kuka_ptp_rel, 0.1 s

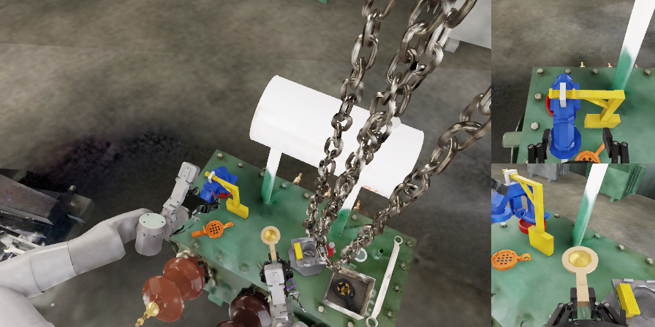R joints 31 29 -76 -109 45 18 -44, 438 48 119, 82 45 -35, 53 -84 15, 14. L joints -51 77 67 -117 -101 19 37, 505 300 172, 79 -7 -61, -4 -100 6, 69. Camera 149 0 1107, 47 22 -86, 43 -90 0

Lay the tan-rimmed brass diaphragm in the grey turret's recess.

R: PTP_REL {A1 -0.08, A2 1.06, A3 0.31, A4 -0.27, A5 0.15, A6 -0.35, A7 0.35}
R: GRIP(0.0)
L: PTP_REL {A1 0.19, A2 0.17, A3 0.11, A4 0.23, A5 0.28, A6 -0.26, A7 -0.39}
L: GRIP(69.8)
